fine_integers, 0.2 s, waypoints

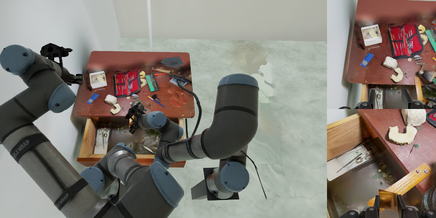R 331 165 54, 32 47 -82, 83 -55 0, 27. L 371 365 401, 45 -2 -89, 1 -100 2, 41. Camera -112 18 1021, 49 -3 -87, -4 -100 2
33146,16512,5431,-24272,-13088,-7634,2738,37120,36546,40105,30361,165,7163,4066

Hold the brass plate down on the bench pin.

33022,16805,5101,-24196,-13198,-7589,17,37120,36547,40107,30361,165,7163,4038
